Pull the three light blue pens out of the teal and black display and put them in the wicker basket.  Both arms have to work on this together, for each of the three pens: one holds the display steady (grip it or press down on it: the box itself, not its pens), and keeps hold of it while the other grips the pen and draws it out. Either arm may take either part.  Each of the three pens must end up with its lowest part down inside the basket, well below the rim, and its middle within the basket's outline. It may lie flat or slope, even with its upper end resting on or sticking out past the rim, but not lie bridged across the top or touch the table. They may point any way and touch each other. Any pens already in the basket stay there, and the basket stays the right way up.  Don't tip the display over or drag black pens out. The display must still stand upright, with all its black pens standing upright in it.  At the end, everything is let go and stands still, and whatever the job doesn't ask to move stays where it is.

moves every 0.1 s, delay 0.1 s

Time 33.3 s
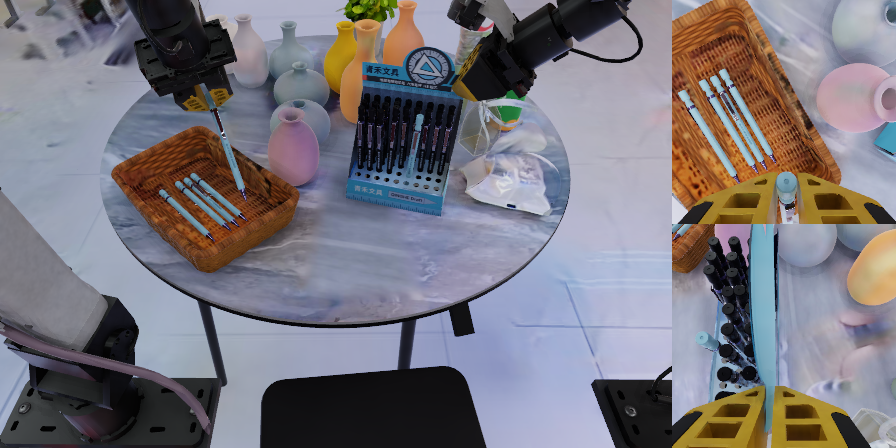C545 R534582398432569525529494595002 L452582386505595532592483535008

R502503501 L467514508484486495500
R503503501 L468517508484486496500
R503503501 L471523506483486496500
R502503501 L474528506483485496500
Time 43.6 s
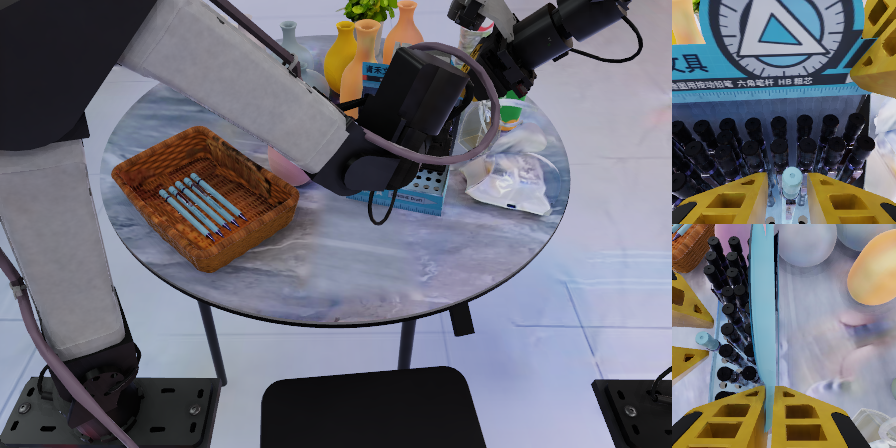C545 R534582398432569525529494596002 L522589389526536589596502471019

R503503501 L502503501
R503503501 L502503501
R503503501 L501503501
R502503501 L501502500
R502503501
R502503501
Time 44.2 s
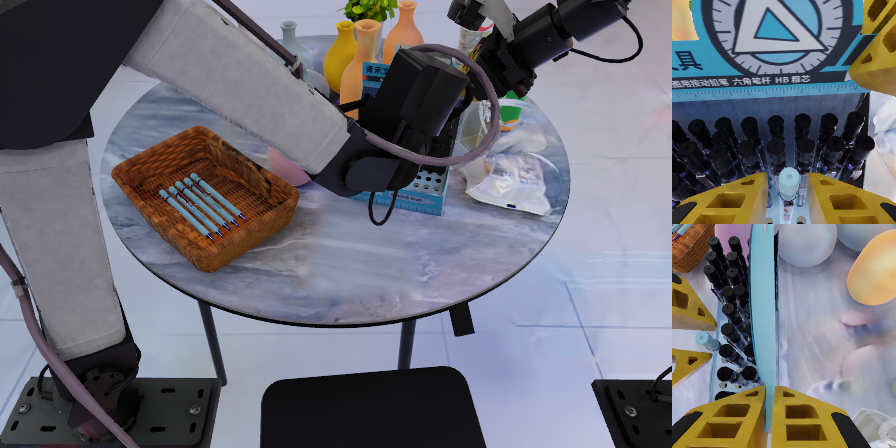C545 R534582398432569525529494596002 L522590389527536589596502470019

R502503501
R503503501
R503503501 L499500500500500500495
R502503501 L497500501500500500495
R502503501 L496500501500500500495
R502503501 L495501501
R503503501 L495501500
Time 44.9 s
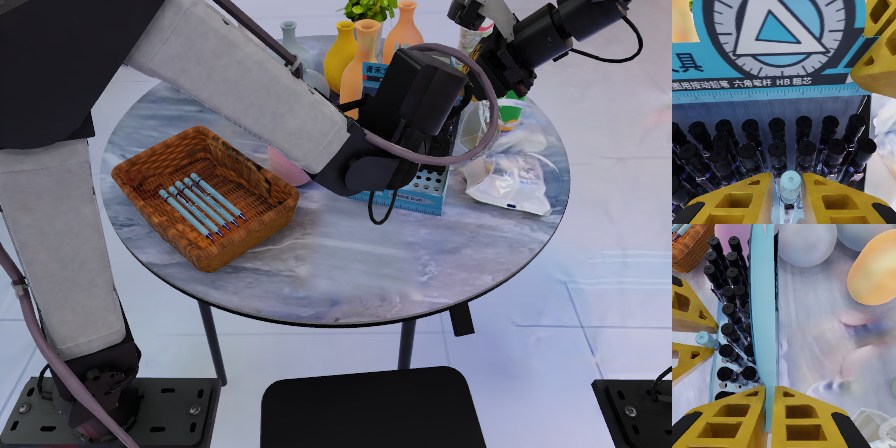C545 R534582398432569525529494596002 L522589390527536589596501470012

R503503501 L496502499
R502503501 L496502498499500501495
R502503501 L496502498499500501495
R502503501 L496502498499500501495
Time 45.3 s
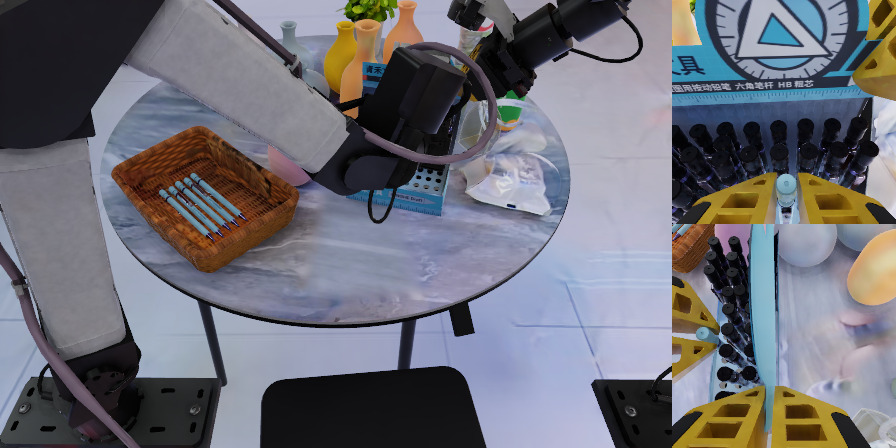C545 R534582398432569525529494596002 L522589390527536589596501470009

R503503501 L496502498499500501495
R502503501 L496502498499500501495
R502503501 L496493498499500501506
R502503501 L497484498
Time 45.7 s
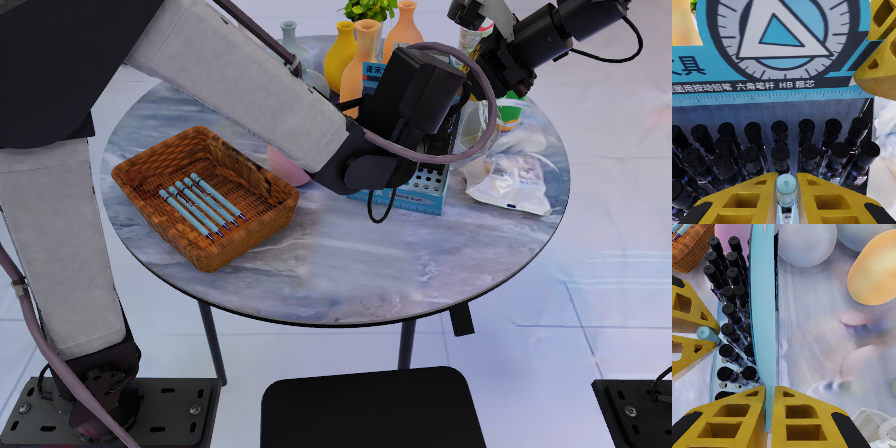C545 R534582398432569525529494596002 L521589390527536589596501470008

R503503501 L498471499
R503503502 L499458502
R502503502 L500453504504498497500
R502503502 L499455505505497496500
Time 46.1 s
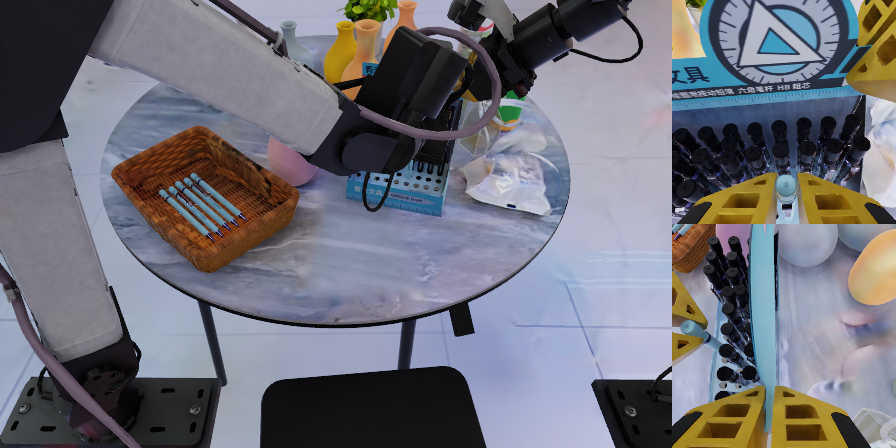C545 R534582397432569525529494596002 L521584389528541587595503468008

R502503502 L500465505505497496500
R502503501 L500472505504497497500
R502503501 L497473497504497497500
R502503501 L495470489504497497500
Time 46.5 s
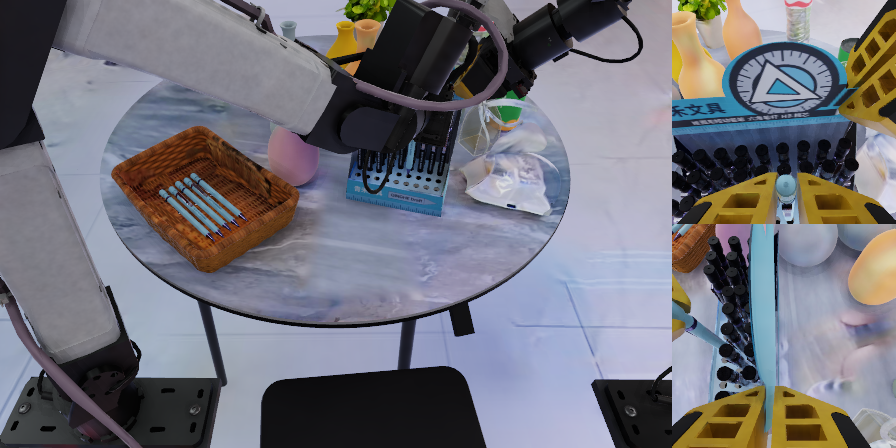C545 R534582397432569525529494596002 L521581389528541587595503468008

R502503502 L485467481501494495500
R503503502 L477471475497491494500
R503503502 L480475480497491492500
R502503502 L475482494494488490500
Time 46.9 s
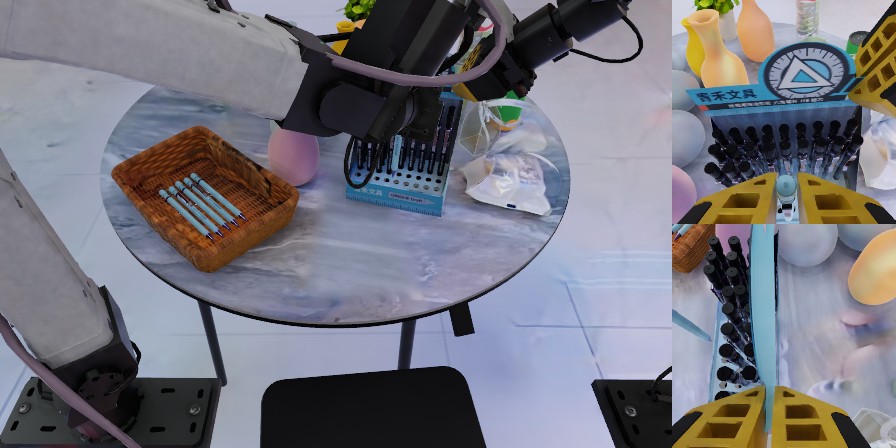C545 R534582397432569525529494596002 L515575382525545586596504471008

R502503501 L468491504489486491500
R502503501 L478490506492488491500
R502503501 L480484511492488487500
R502503501 L476485512490488486500
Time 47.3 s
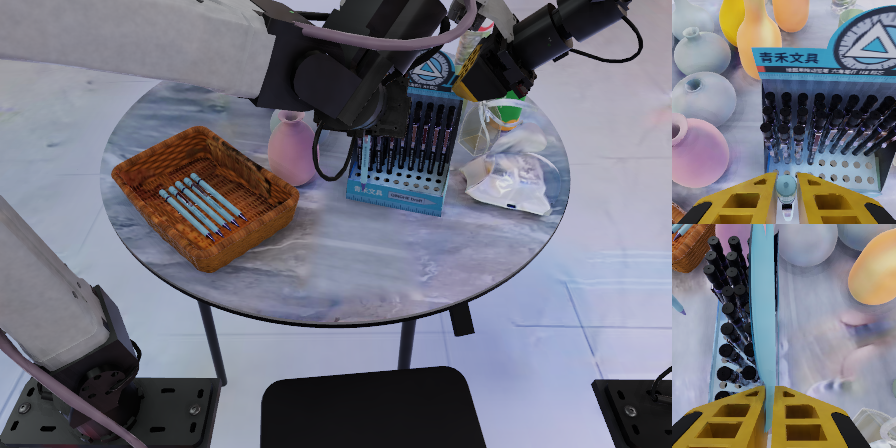C545 R534582397432569525529494596002 L504577381515556582598501482008

R502503501 L468489515486485487500
R502503501 L468489515485485486500
R502503501 L485487510492490487500
R503503502 L485489510492490487500
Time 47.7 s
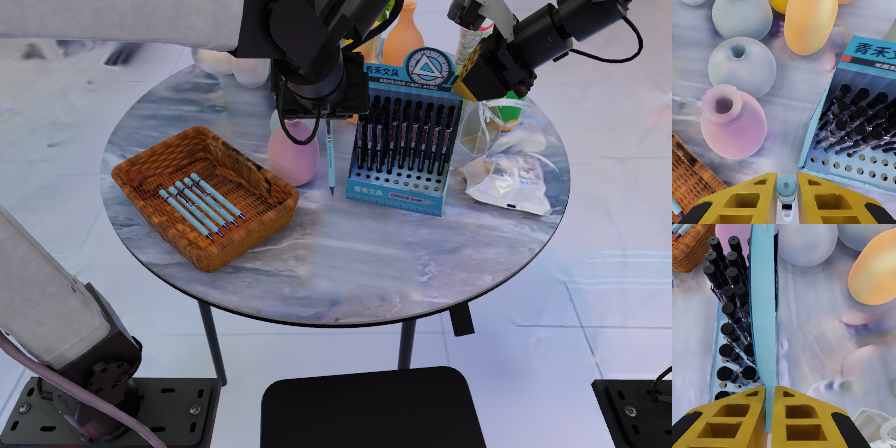C545 R534582397432569525529494596002 L491579385505569573600494499008

R503503502 L479492510488490489500
R502503501 L469492515486487489500
R502503501 L470494517486486488500
R502503501 L486497512490491491500
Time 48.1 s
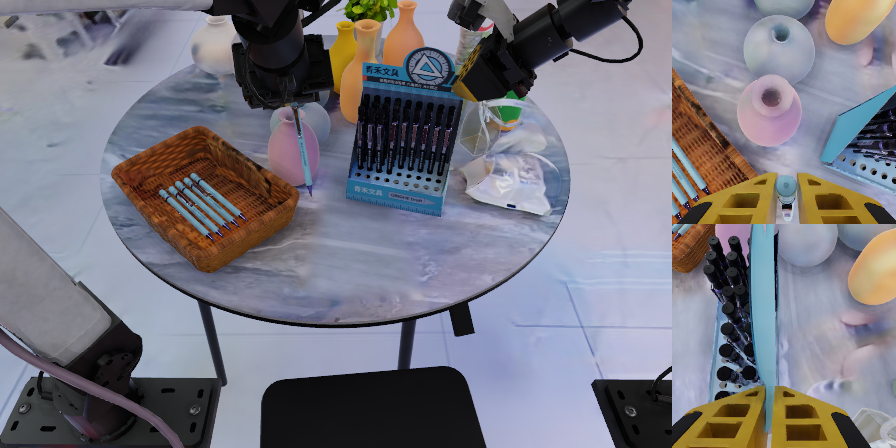C545 R534582397432569525529494596002 L479579387501579561598488514008

R502503501 L486501512489492492500
R502503501 L481502513486491492500
R502503501 L470502517484487492500
R502503501 L470502518484487491500
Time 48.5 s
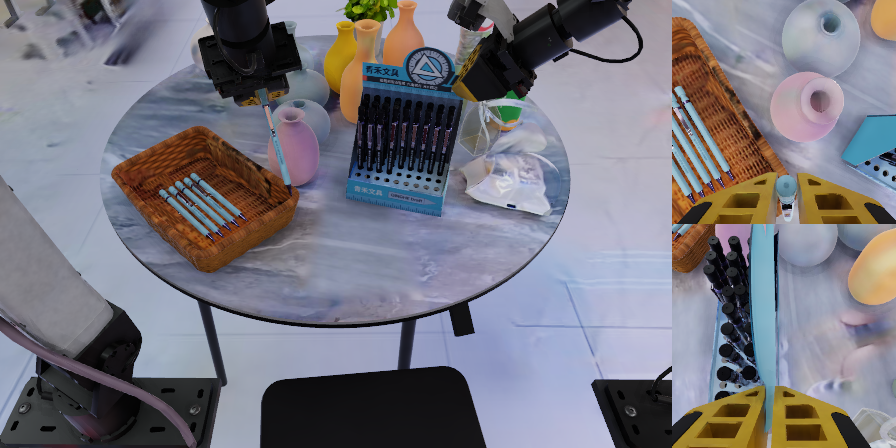C545 R534582397432569525529494596002 L469580389499588547595487528008

R502503501 L471505518484488491500
R502503501 L471506518484488492500
R502503501 L472511518484488492500
R503503502 L473515518484488492500
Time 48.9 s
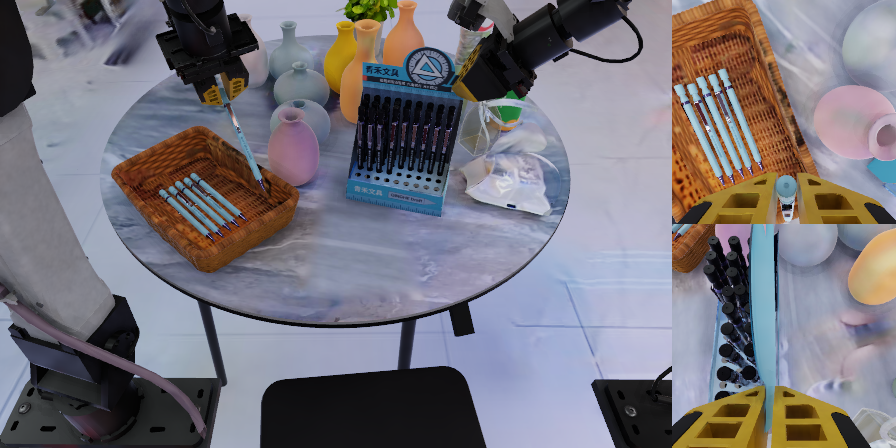C545 R534582397432569525529494596002 L454584393498597524587489549008

R503503502 L475522517484489493500
R502503502 L478527516484489493500
R502503501 L484532514484489493500
R502503501 L488536511484489494500
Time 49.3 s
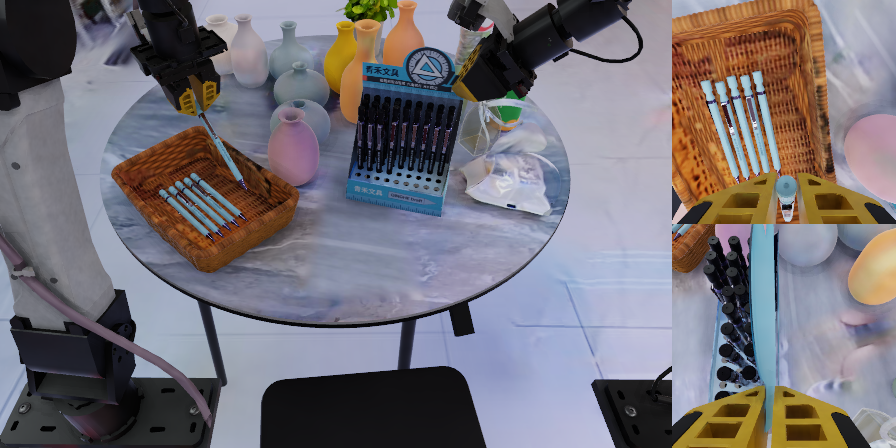C545 R534582397432569525529494596002 L445591396502600506579495561008

R502503501 L495526509490492495500
R502503501 L499525508494494497500
R502503501 L502522507497495498500
R502503501 L501525505496495498500
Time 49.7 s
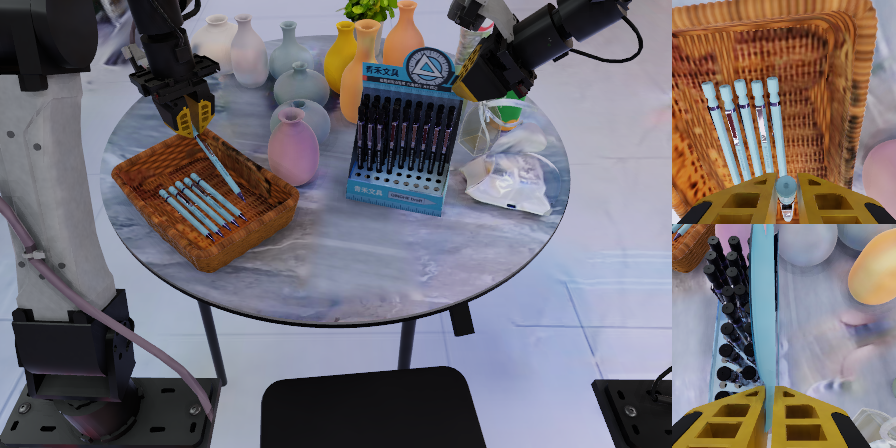C545 R534582397432569525529494596002 L442600397506600494574500567008

R502503501 L500527504495495499500
R502503501 L500527501494496499500
R502503501 L500521501496497499500
R502503501 L501518500497497500500
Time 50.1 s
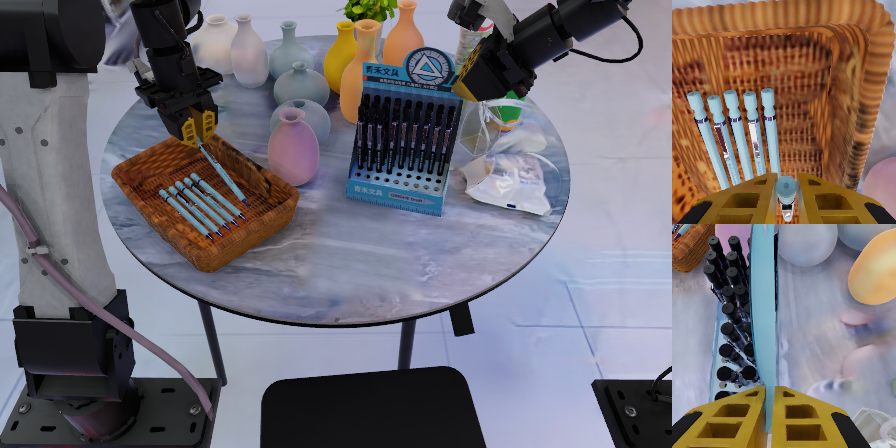C545 R534582397432569525529494596002 L442606398508599491572501569008

R502503502 L500517500498497500500
R503503502 L501518500498498500500
R502503502 L501519499498498500500
R502502501 L501519500498498500500
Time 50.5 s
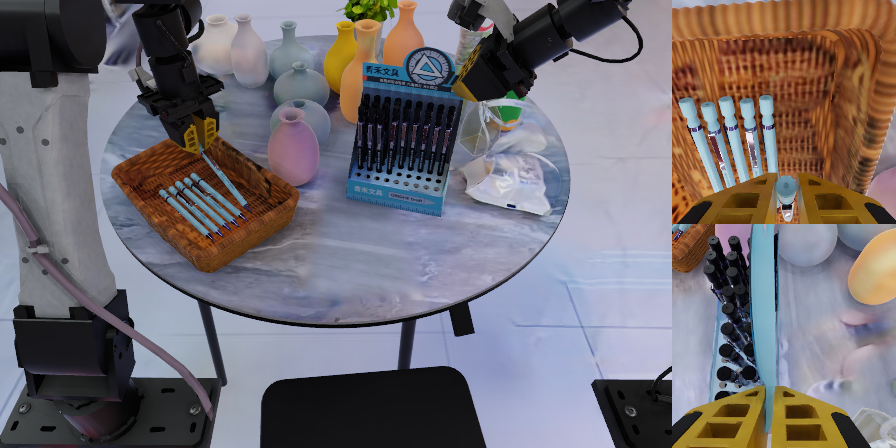C545 R534582397432569525529494596002 L442609398508599491572500569008

R502503501 L501518499497498500500
R502502502 L501514500497498500500
R502503502 L500512500497498500500
R502503502 L500511500
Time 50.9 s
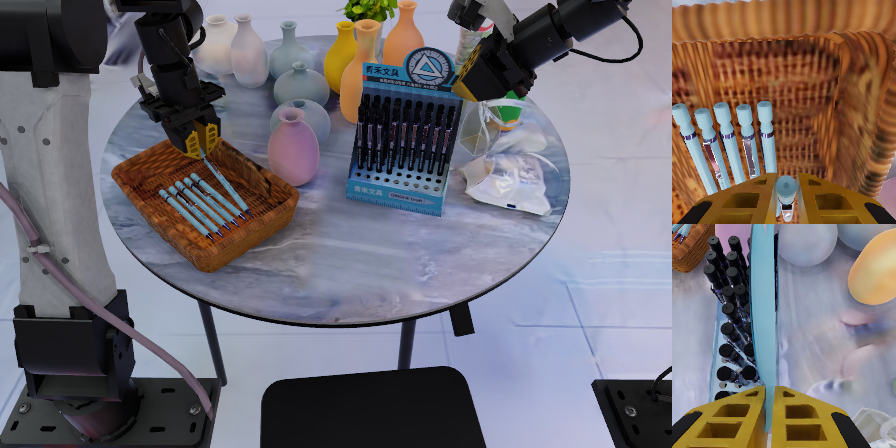C545 R534582397432569525529494596002 L442611398509599491572500570008

R502503501 L500511500
R502503501 L500511500
R502503501 L500511500
R502503501 L500509500
R502503501 L499506500
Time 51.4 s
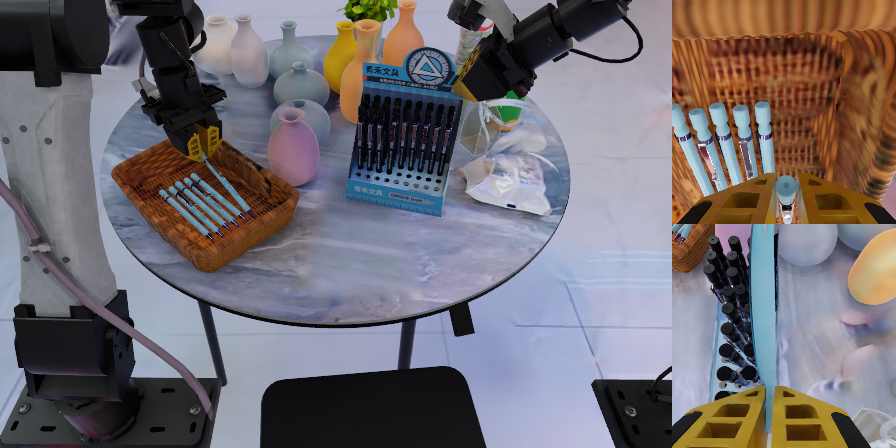C545 R534582397432569525529494596002 L443612398510599490571501570008

R502503501 L499503501
R502503501 L499502500
R502503501
R502503501
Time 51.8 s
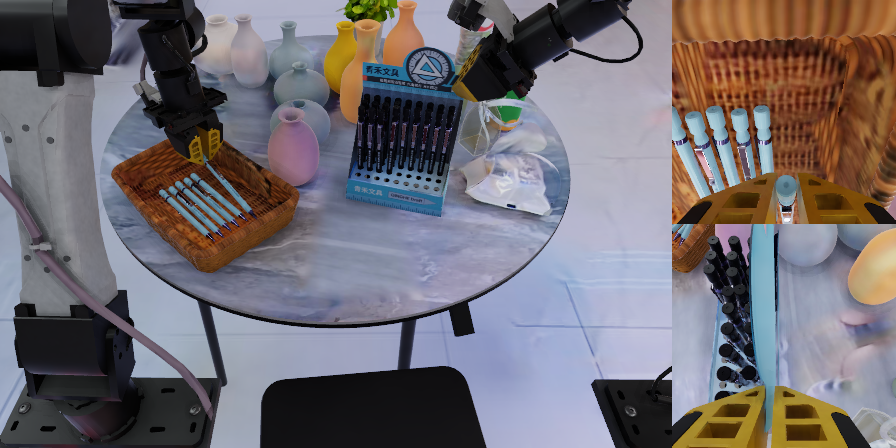C545 R534582397432569525529494596002 L443613398510599489571501571008

R502503501
R502503501500501498540 L499497500500500501514
R502503501500501498540 L499494500500501501510
R498497502500500502525 L499486500501501501505
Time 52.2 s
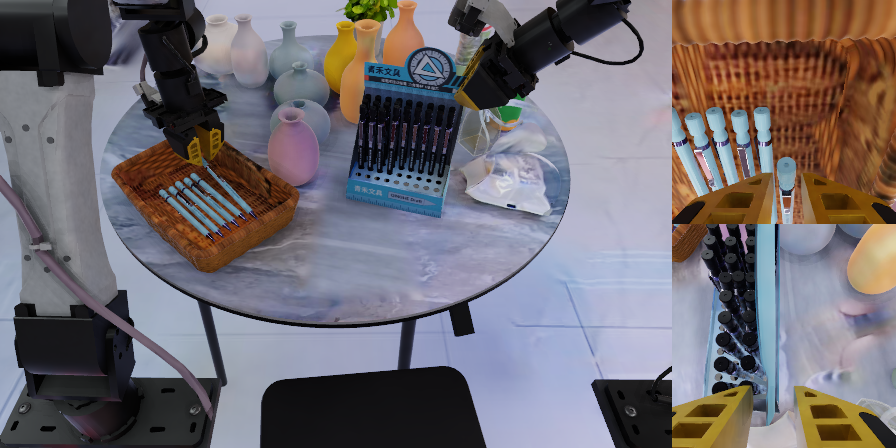C545 R536585397436573525530493595030 L443613398509599489570501571016

R495489502501499505505 L500477501
R496483500501499505500 L500463503504501503500
R498478499501499505500 L500450508509501505500
R500475499501499505500 L500447509512501506500
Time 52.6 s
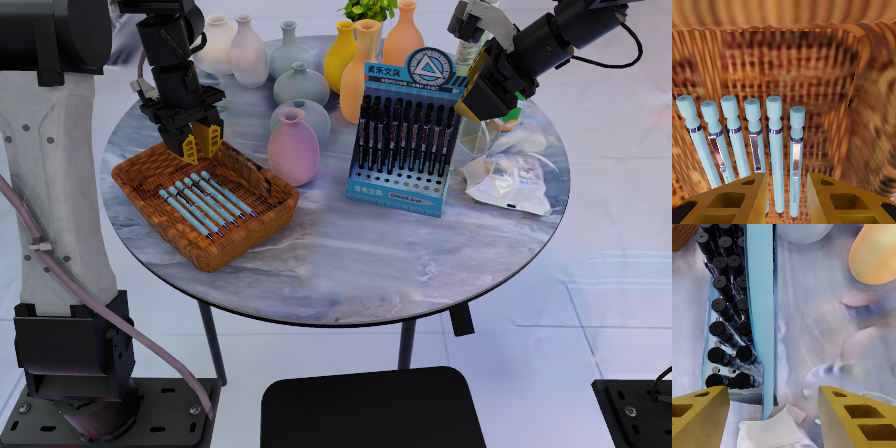C545 R537586397437574524531494595045 L442611397508599486570505571019

R502467500503499505500 L500439508514501508521
R505461501505499505500 L502433507516501509521
R505459501506499505500 L501436507515501509511
R508453500507499505500 L500443505513501507500
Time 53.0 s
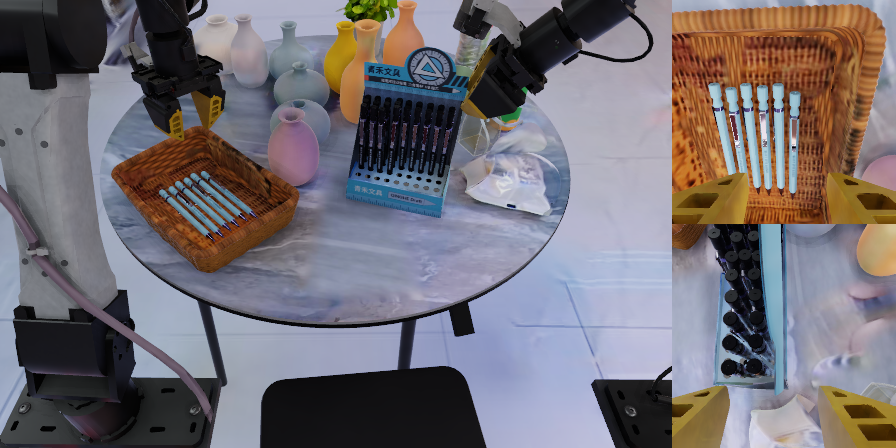C545 R539584395438575521531498595045 L442596398499600495570504571039

R510448498507499505500 L499449504511501506500
R512446497508499505500 L500461502509501504500
R511446497508498506500 L501469502508501502500
R507456498508498505500 L502475500507501501500
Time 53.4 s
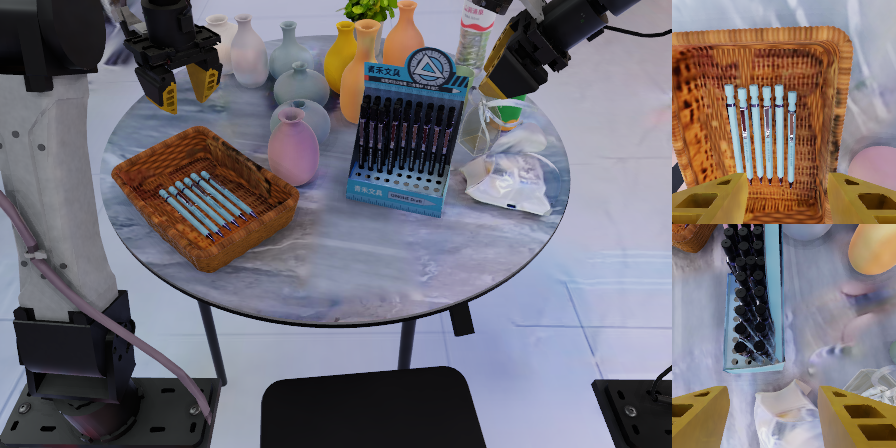C545 R543576394438576521531499595045 L441590399494600499570505572039

R506461496508498505500 L502476500507502500500
R506466492507498505500 L502476500506502500500
R507465491507499505500 L502476499506502500500
R506465492507499505500 L502479500506502500500
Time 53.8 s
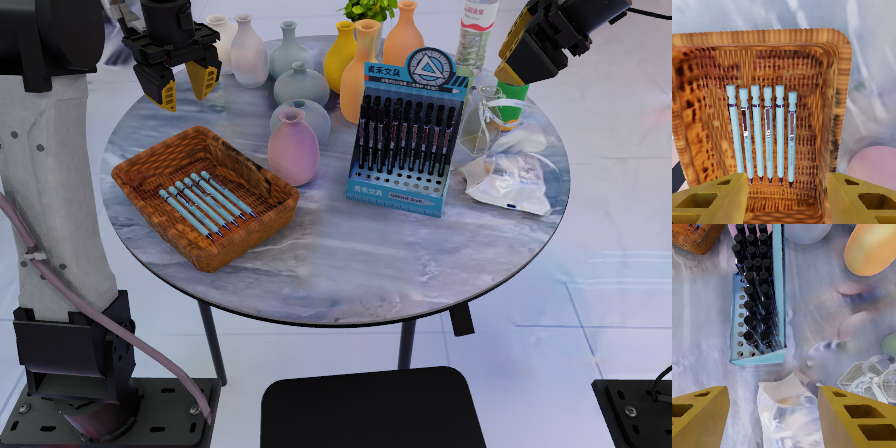C545 R546571393437575522531498595045 L441588399494600500569504572039

R504467493507499505500 L502486500504502500500
R503470494507499505500 L501495500
R503471494506499504500
R504471493506499504500 L500502500
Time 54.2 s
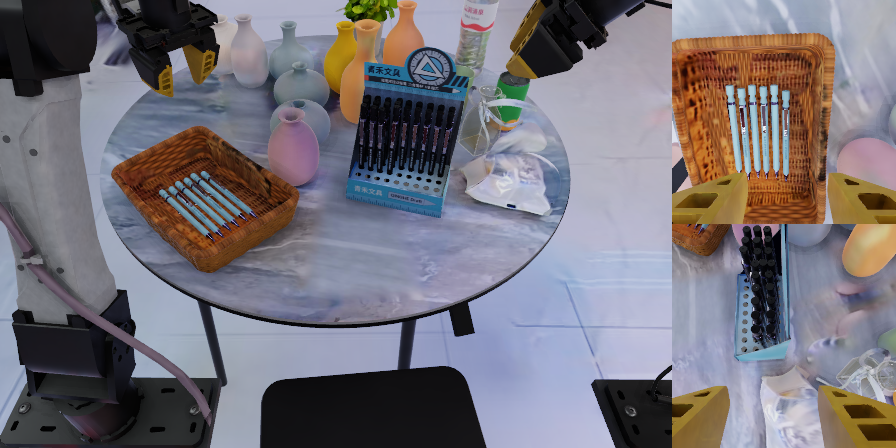C545 R548568391437574522531498595045 L442583399494600506570500572039

R504471494506499504500 L500502500
R503472496507499505500 L500502500
R500474498507499505500 L500502501
R499476498507499504500 L500502501
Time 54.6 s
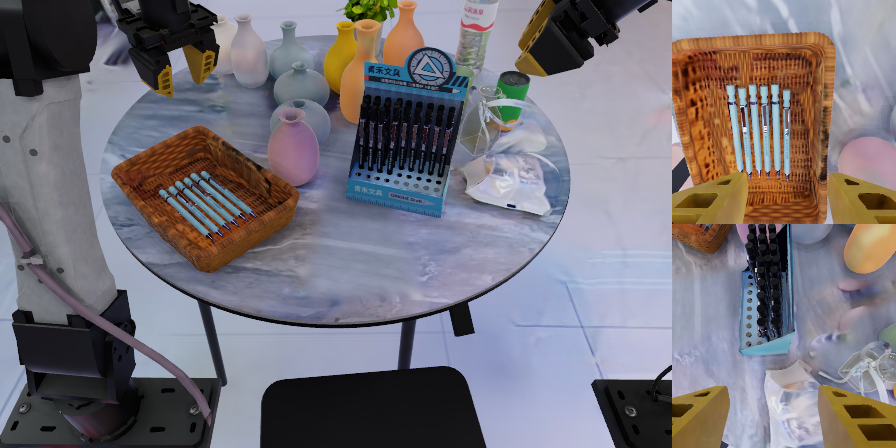C545 R550567389437575522531498595045 L442583399494600505570501571039

R498477498506499504500 L500502500
R498477498506499504500 L500503500
R498477498506499504500 L500503500
R499480499505499504500 L500503500
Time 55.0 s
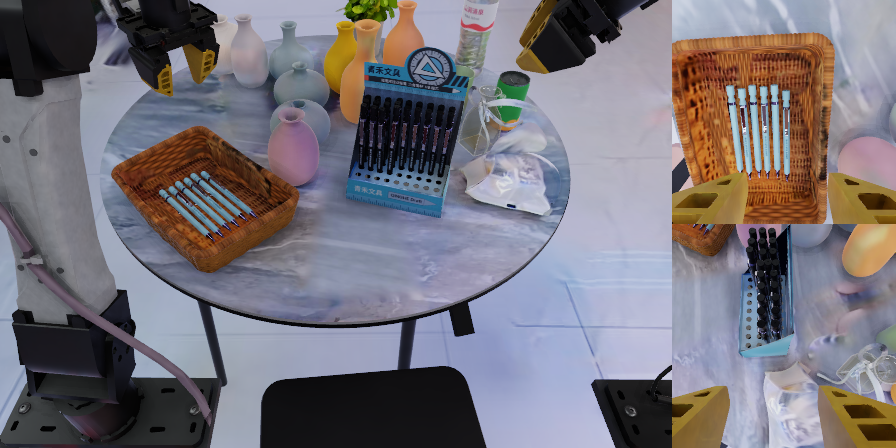C545 R550565389436573523531497595045 L442583399494600506571500571039

R499487499503499503500 L500503500
R500496500 L500503500
L500503500
L500503500
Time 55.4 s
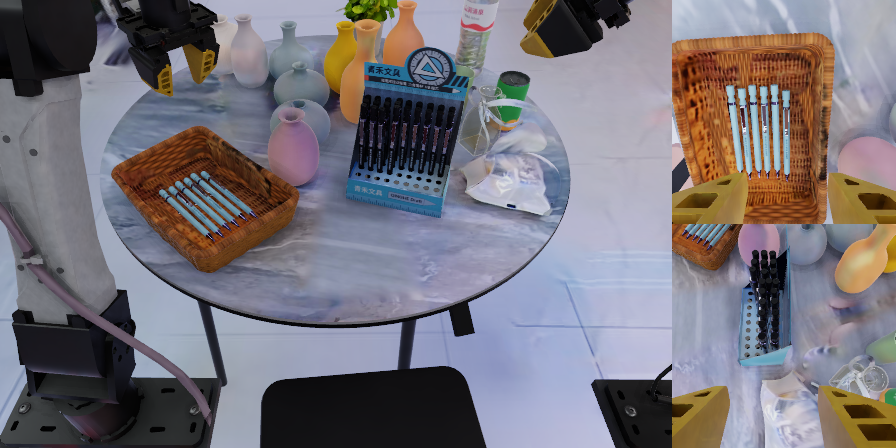C545 R549560389434570525530494595045 L442583399494600506571500571039

L500503500
L500503500
L500502500
hold
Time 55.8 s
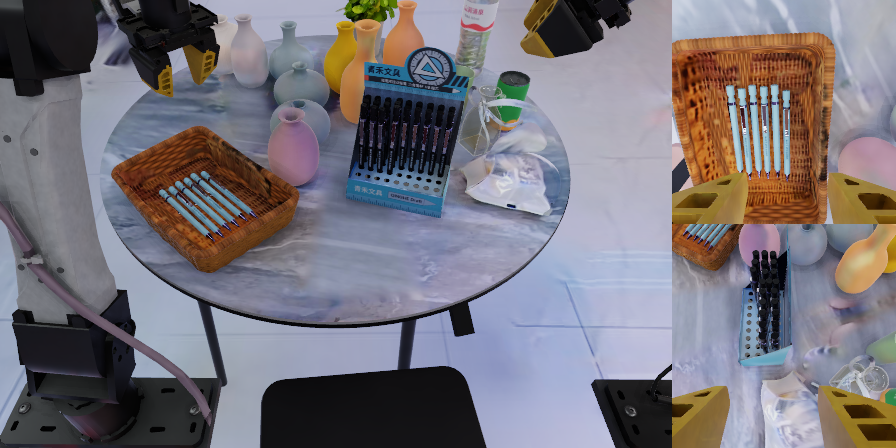C545 R549560389434570525530494595045 L442583399494600505571501571039

hold
hold
hold
hold
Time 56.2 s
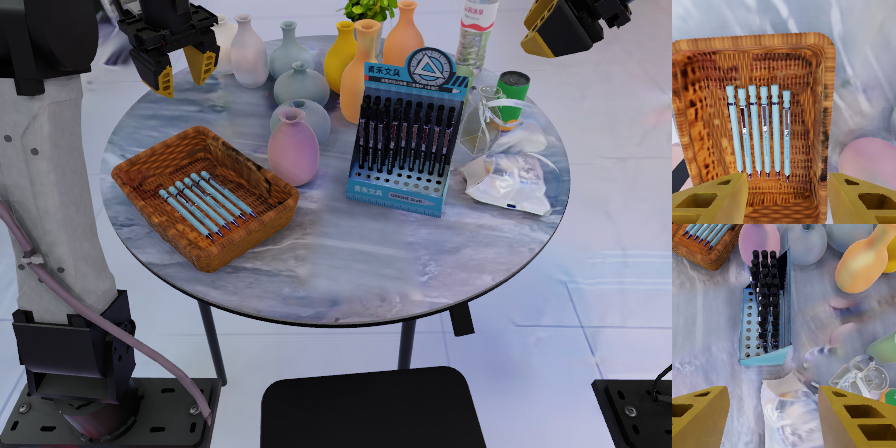C545 R549560389434570525530494595045 L442583400494600505571501571039

hold
hold
hold
hold
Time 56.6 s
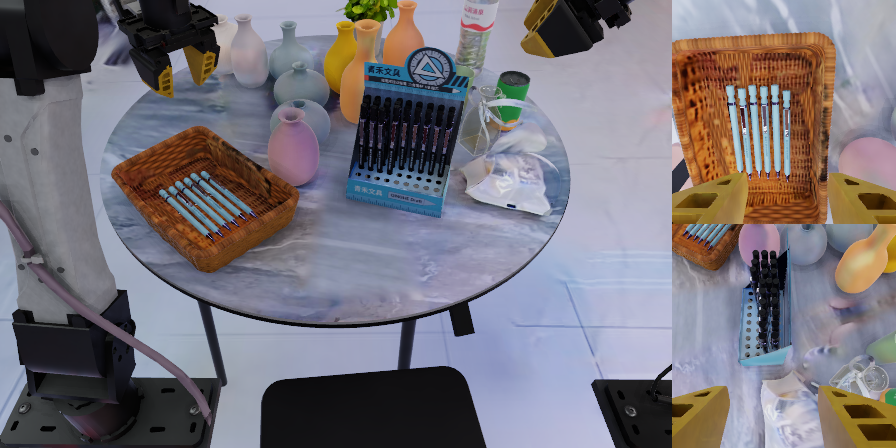C545 R549560389434570525530494595045 L442583400494600505571501571039

hold
hold
hold
hold
